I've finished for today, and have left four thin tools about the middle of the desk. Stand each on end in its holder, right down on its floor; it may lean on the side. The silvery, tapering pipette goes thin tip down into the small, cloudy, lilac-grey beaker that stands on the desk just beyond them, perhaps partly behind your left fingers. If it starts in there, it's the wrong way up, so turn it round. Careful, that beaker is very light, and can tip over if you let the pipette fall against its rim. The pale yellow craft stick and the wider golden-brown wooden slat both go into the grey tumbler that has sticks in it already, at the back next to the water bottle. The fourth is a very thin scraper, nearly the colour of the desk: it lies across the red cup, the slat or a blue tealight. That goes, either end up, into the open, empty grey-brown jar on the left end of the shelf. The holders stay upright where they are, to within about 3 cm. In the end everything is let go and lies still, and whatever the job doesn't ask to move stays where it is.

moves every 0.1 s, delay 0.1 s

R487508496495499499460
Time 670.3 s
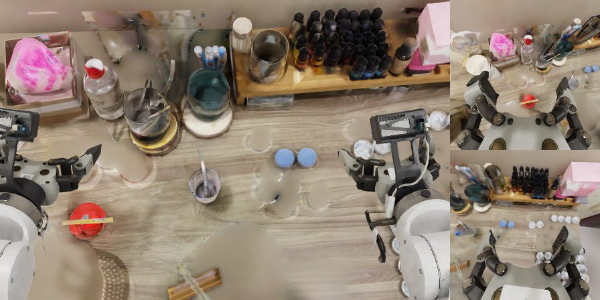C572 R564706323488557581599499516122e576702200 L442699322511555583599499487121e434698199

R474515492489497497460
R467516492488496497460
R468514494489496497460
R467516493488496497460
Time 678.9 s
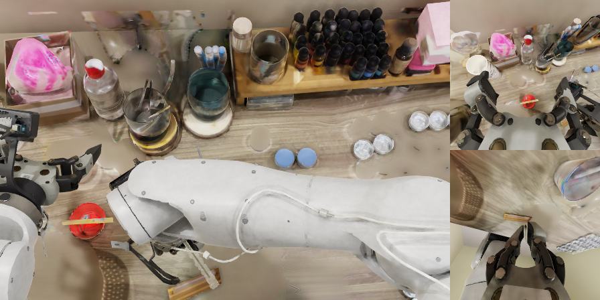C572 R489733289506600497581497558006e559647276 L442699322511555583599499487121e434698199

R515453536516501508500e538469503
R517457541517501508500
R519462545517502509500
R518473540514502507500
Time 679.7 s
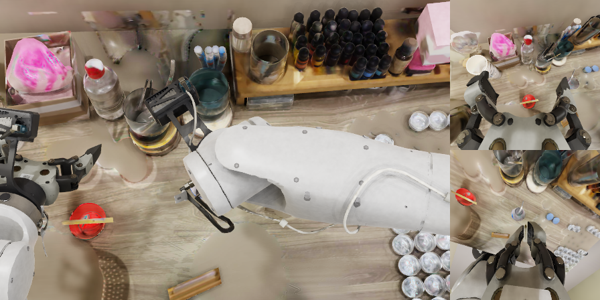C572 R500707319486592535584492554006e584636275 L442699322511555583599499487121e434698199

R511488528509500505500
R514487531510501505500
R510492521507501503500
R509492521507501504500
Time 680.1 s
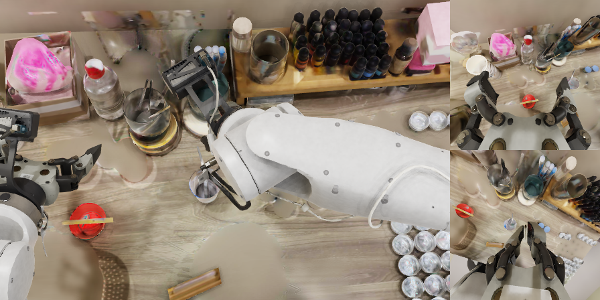C572 R504702329481586547585491552006e590637273 L442699322511555583599499487121e434698199

R511489527509501505500
R515487532510502505500
R511492522506501503500
R511494522506501503500e509512494
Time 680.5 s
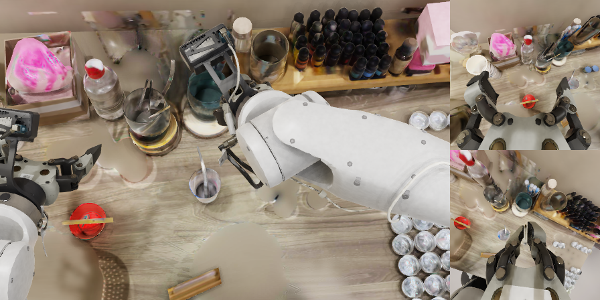C572 R508698340476579557586490550006e595639271 L442699322511555583599499487121e434698199

R512491529509501505500e510515493
R516492532510502506500
R512496522507501504500
R511501522506501503500
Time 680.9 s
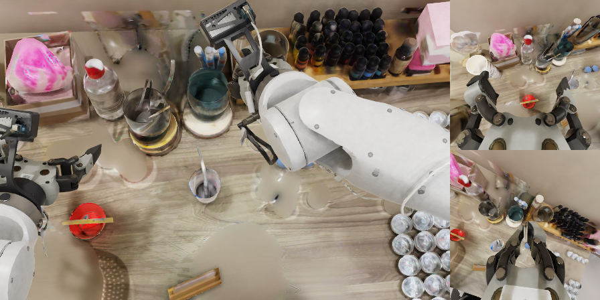C572 R512694351471570566587490548006e598643269 L442699322511555583599499487121e434698199

R513501530509501504500
R517503534510502505500
R513504522506501503500
R512505522506501503500
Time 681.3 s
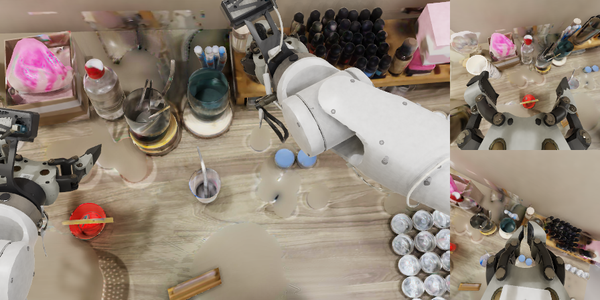C572 R517694362468559574588490547006e599646267 L442699322511555583599499487121e434698199

R512503530509501505500
R516507533509502505500
R510506521506501503500e495516498
R502519508e493518498
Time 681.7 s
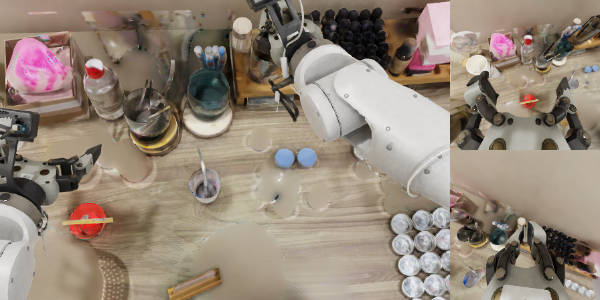C572 R522695373466548581589490544006e598651267 L442699322511555583599499487121e434698199

R495532502
R495538500
R496525500
R497520501
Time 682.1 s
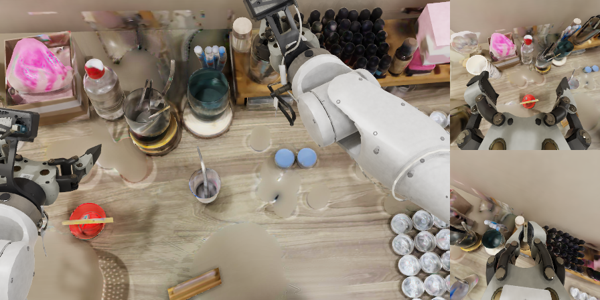C572 R522705375466547581589490544006e595657266 L442699322511555583599499487121e434698199

R496518502
R497519500
R497515499
R497512500
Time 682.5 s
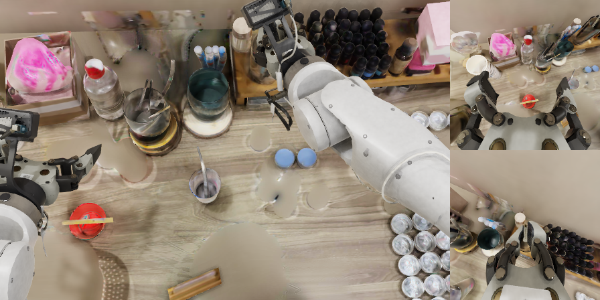C572 R522712376466547581589490544006e592660266 L442699322511555583599499487121e434698199

R497511500
R497509500
R498508500
R498508500
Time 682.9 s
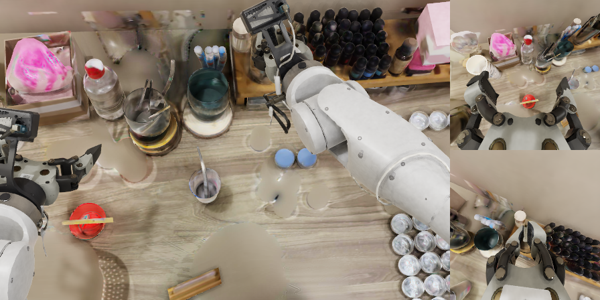C572 R521715376466547581589490544006e591661266 L442699322511555583599499487121e434698199

R497508500
R497506499
R497503499
R498501499
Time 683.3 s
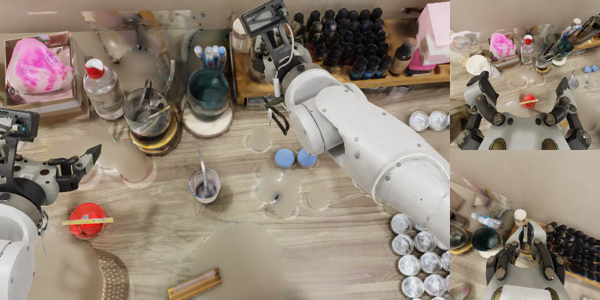C572 R521718376466547581589490544006e590662266 L442699322511555583599499487121e434698199

R498501500
R498501500
R498501499
R498501499
R498501499
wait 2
R499500500500499500514
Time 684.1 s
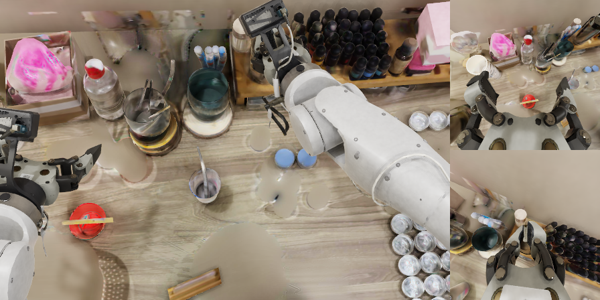C572 R521718376465547581589490544006e590662266 L442699322511555583599499487121e434698199

R499500500500500500509
R500500500500500500505
hold
hold
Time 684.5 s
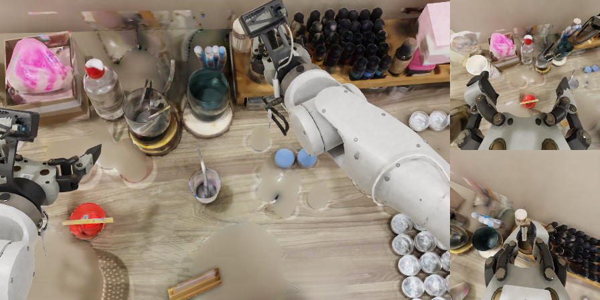C572 R521718376465547581589490544016e590662266 L442699322511555583599499487121e434698199

hold
R496477505
R492454510
R494460510
R498484505
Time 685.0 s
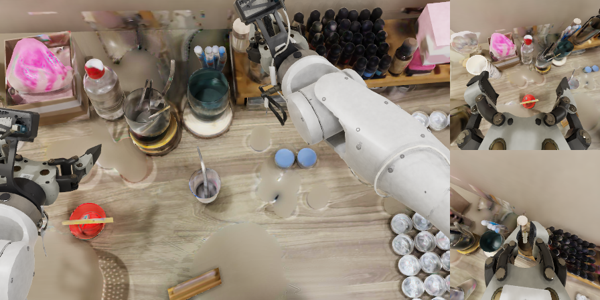C572 R518708378465548581589490545016e590659268 L442699322511555583599499487121e434698199

R502501500
R502501500
hold
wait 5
R509496488498499499500 L502501495497503503460
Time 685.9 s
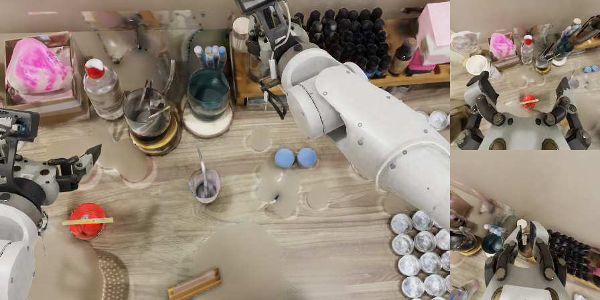C572 R518706378465547581589490544016e591657268 L442699322511555583599499487121e433698199

R517492476496499499500 L505502491495507506460
R523488474496499499500 L507500491495509507460
R515492484 L504500494497505504460
R515493484498499499500 L504500495497505504460
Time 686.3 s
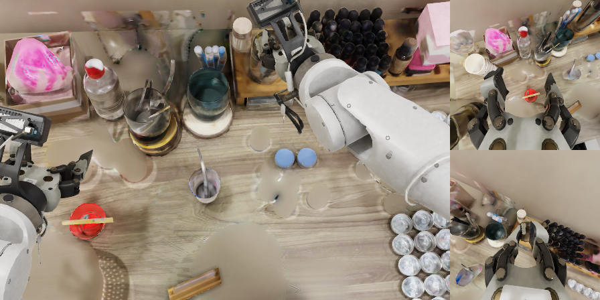C572 R524704370464552578588491546016e600655264 L444700319514561578598505478070e430698200

R518493476496498499500 L505504491495507506460
R523490473496498499500 L506503491495508506474
R515493484 L504501495497505504488e482496505
R515495484498499499500 L503502496497505504500e479494506
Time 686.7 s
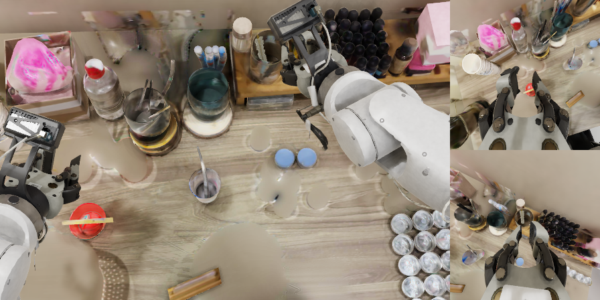C572 R531702361463556574587493549016e610651258 L446701315516568572595510470023e426697202

R518497476496498498500 L504506493495508506500
R523496472495498498500e523497477 L505508492494509507500
R515497483e514501484 L503504496497505504500
R515498483498500500500 L503505496497505504500e479492507
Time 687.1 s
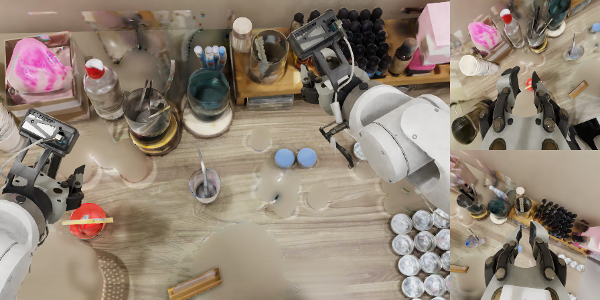C572 R538700352463561570586493551016e617649252 L447704313518574565590514460022e419695205

R518499475496498499500 L503508494495507506500e473489510
R523498471496498499500 L502510493494508508500
R516497484 L502506496496505505500
R515498483497499499500 L503506497496506504500e479488510
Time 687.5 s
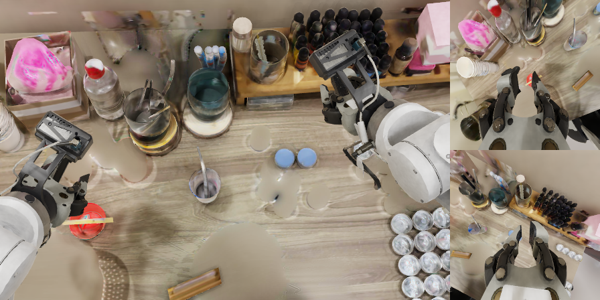C572 R545700343462565566585495553016e623647244 L448707310517579559585518451022e412691208

R518499475496498498500 L503509495495508506500e473484513
R524497473496499498500 L500510495495508508500
R515498483 L501506496496505504500
R515499484498499499500 L502506497496505504500e481485512
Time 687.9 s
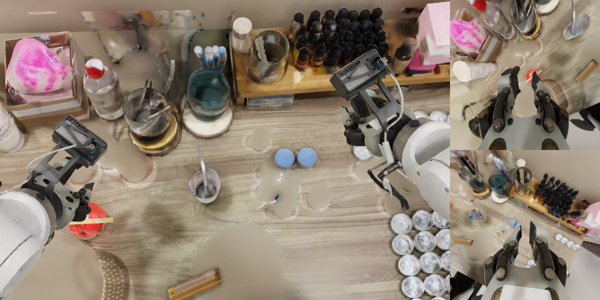C572 R552700333463570561583496555016e629644236 L449710308517584551579520442022e405687212

R518501476497498499500 L502509496495507506500e477481516
R524502472496499499500 L501511495495508508500
R516502482497499499500 L501507497497505505500
R516503482497499499500 L501507497496505504500e486485514
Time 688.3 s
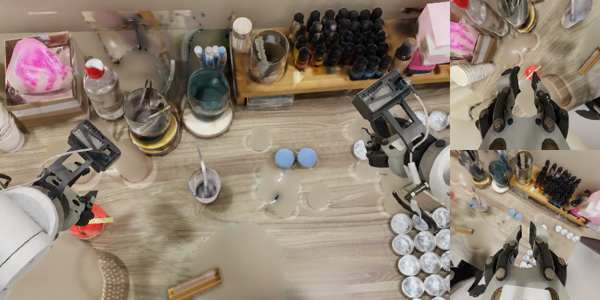C572 R559700325462573557582498557016e633641228 L450713306514588544571522433022e399682217

R518505475496498499500 L501510496494507506500e484480519
R523507471495499498500 L499511497494509508500
R515504482497500499500 L501506498497506505500
R506501494 L501509498495506506500e494487516
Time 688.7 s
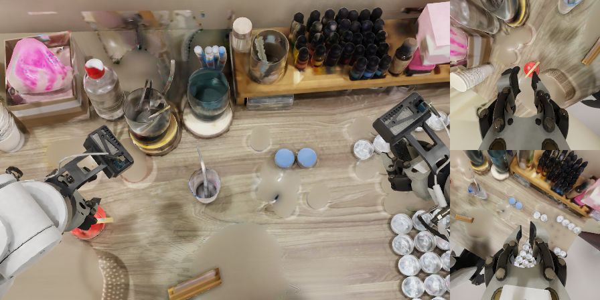C572 R566702316462576552581500559016e635638220 L451717305511592536563522425022e396677223

L502515495492510509500e492480526
L499518496491512511500
L500518497491513511500
L500517497491512511500
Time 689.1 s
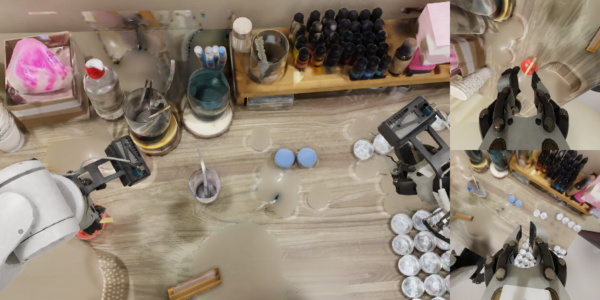C572 R567702315462577552581500559016e635638218 L452723302505597524548519414022e394671232

L499517497492512511500
L499517498492513511500
L501517497491513511500e511477532
L501515498492511510500e513479530
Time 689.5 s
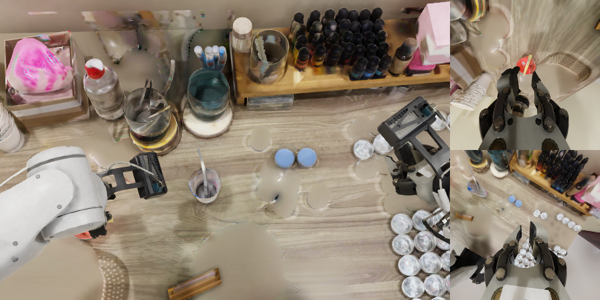C572 R567702315462576552581500559016e635638218 L452731300493599511529512405022e396663244

L500512500494509509500
L500510499495508507500
L501506499497505503500
L500505500497503503500
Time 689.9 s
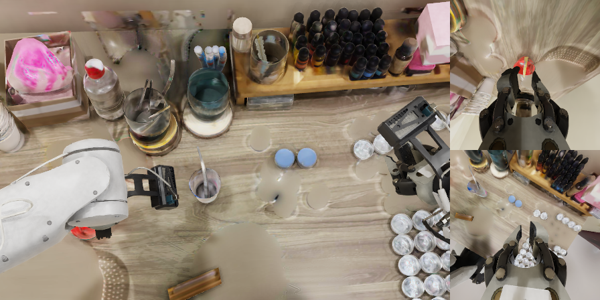C572 R567702315462576552581500559016e635638218 L453736300483599504516506401022e401658253

L501506499497504504500e508486514
L501506499497505504500e509484515
L499505500497505504500
L499506500497504504500
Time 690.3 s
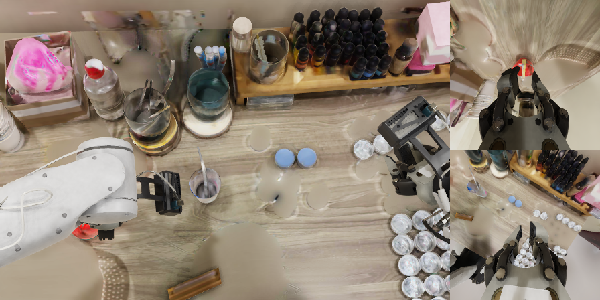C572 R567702315462576552581500559016e635638218 L453738299479598500510502400022e404654257

L500505499497503503500
L501502500e505489509
Le503488507
L498499502
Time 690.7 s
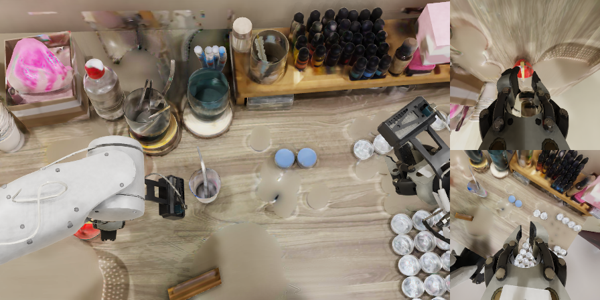C572 R567702315462576552581500559016e635638218 L453740299476597497506499400022e406653260

hold
hold
hold
L500507502
L500513503
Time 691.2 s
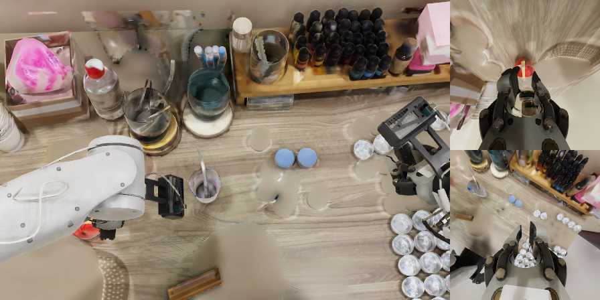C572 R567702315462576552581500559016e635638218 L453740299476597498506499400022e407652261

L500515501
L501512501e508491508
L501510501e508486510
L498506504
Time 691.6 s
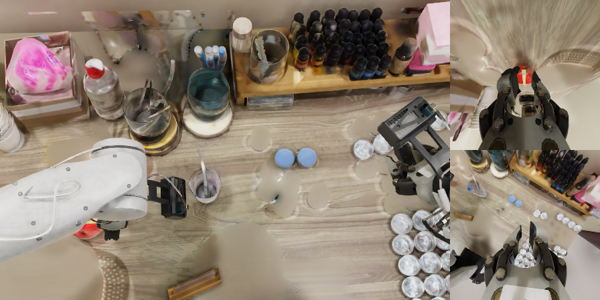C572 R567702315462576552581500559016e635638218 L454746300477597497506499400022e409652262

L499506502
L500507502
L500508501e507494506
L500506499e506491507
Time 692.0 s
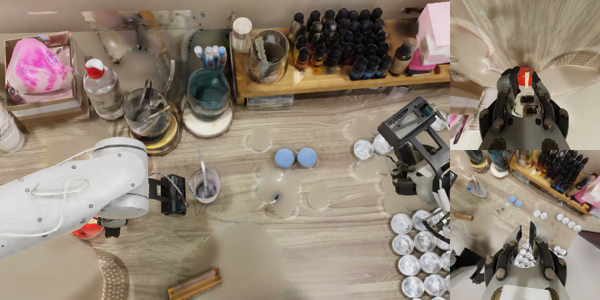C572 R567702315462576552581500559016e635638218 L453748301476597498507499400022e411650264

L499501501
hold
hold
hold
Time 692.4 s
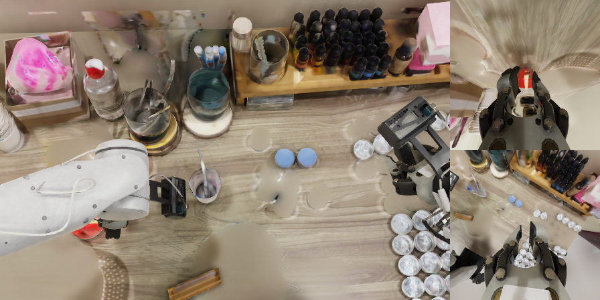C572 R567702315462576552581500559016e635638218 L453749301476597498506499400022e412648265

L500500501500500500494
L500500501500500500494
L500499500500500500489
L501499499500500500490
L500500499500501500492
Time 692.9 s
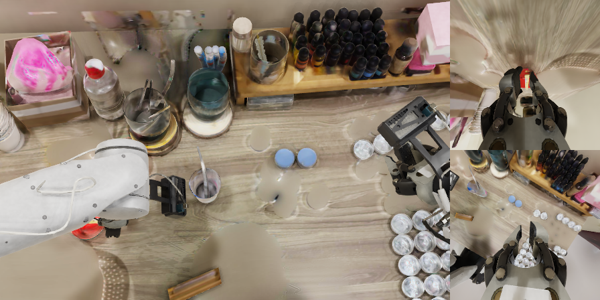C572 R567702315462576552581500559016e635638218 L453749301476597498506499400010e412648265

L500500500500501500495
L500500500500500500495
L499500500500500500495
L499500500500500500495
L500477500500500500504
L500455500
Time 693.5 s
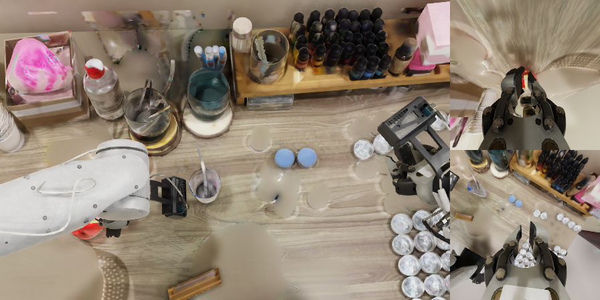C572 R567702315462576552581500559016e635638218 L453748300475597497506499400005e412647265

L501466504
L501489503
Le501496502
hold
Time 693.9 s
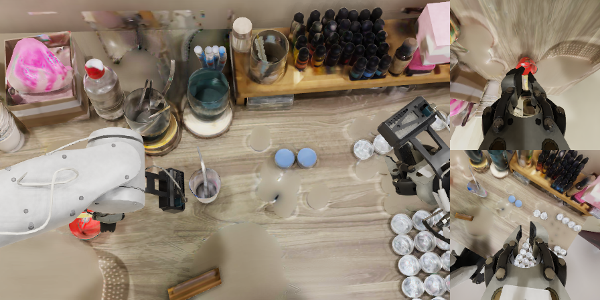C572 R567702315462576552581500559016e635638218 L453738301476597498506499400005e409642265

hold
hold
hold
L504489506502500493500
L507478512503499485500
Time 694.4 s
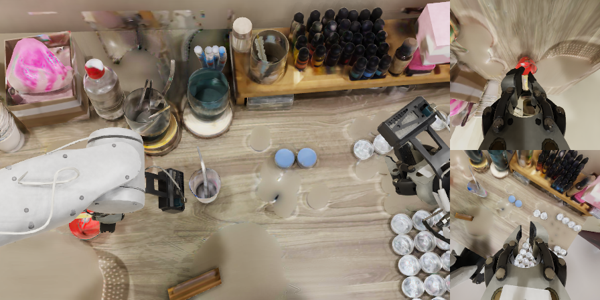C572 R567702315462576552581500559016e635638218 L454737301478597498506499400005e408641265

L505472518504497483500
L505472518504497483500
L506473517504498483500
L505473518505498483500
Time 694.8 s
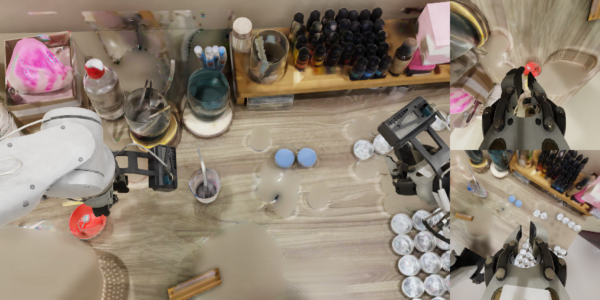C572 R567702315462576552581500559016e635638218 L457727307502600503509503400005e399637259

L506474519504498482500
L506476521504498483500
L507479524504497483500
L508483524504497483500
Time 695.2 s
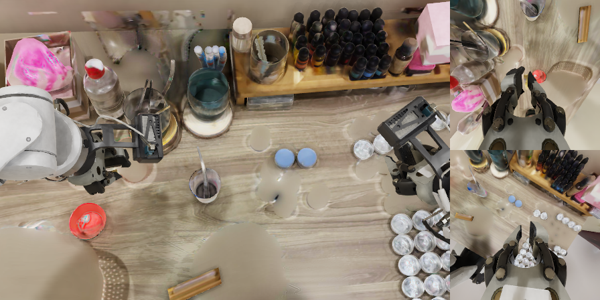C572 R567702315462576552581500559016e635638218 L461717315529595509512506401005e392635254

L507485525504497484500
L507487526504497484500
L508488527503497483500
L508489526503498483500
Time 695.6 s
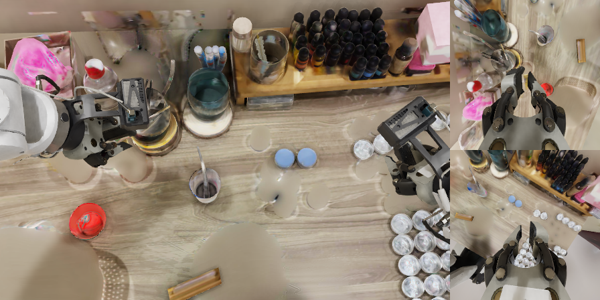C572 R567702315462576552581500559016e635638218 L466710325552584516517508402005e391637252

L509491527504498483500
L510494527503497484500
L510498528503497484500
L511501528503498483500
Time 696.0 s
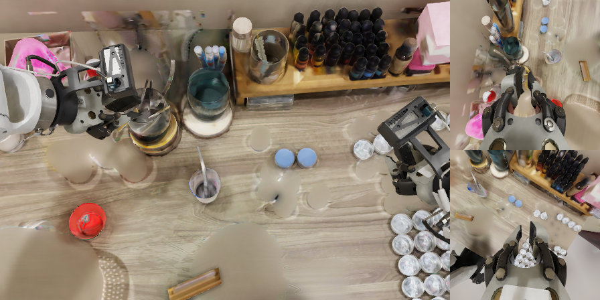C572 R567702315462576552581500559016e635638218 L471706337571567523522509403005e394642254

L510506527503498483500
L510508528503498484500
L504522516501498491500
L497534504
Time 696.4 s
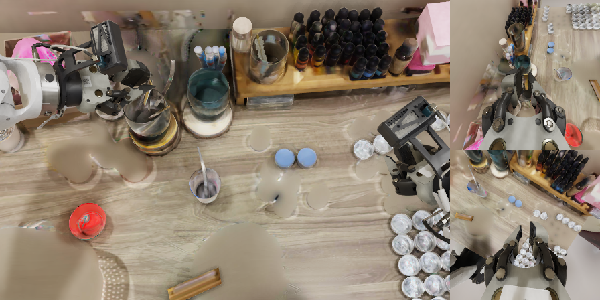C572 R567702315462576552581500559016e635638218 L476707348584547527526509404005e403650259

L495536499
L496523499
L497518499
L497519499e511502505
